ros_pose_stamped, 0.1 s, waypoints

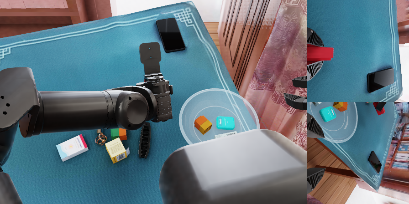R 388 -406 129, 69 50 -51, 59 -81 0, 54. L 530 -38 96, 65 -10 -75, -15 -99 0, 23. Camera 12 102 870, 51 -15 -85, -28 -96 0
right_pose: {position: {x: 0.3884, y: -0.4062, z: 0.1290}, orientation: {x: -0.827, y: -0.270, z: -0.469, w: 0.152}}
right_gripper: {position: 0.0538}
left_pose: {position: {x: 0.5298, y: -0.0383, z: 0.0962}, orientation: {x: 0.934, y: -0.072, z: 0.349, w: 0.028}}
left_gripper: {position: 0.0232}

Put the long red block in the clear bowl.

right_pose: {position: {x: 0.3879, y: -0.4055, z: 0.1284}, orientation: {x: -0.826, y: -0.272, z: -0.469, w: 0.154}}
right_gripper: {position: 0.0539}
left_pose: {position: {x: 0.5172, y: -0.0653, z: 0.0984}, orientation: {x: 0.921, y: -0.150, z: 0.355, w: 0.058}}
left_gripper: {position: 0.0118}
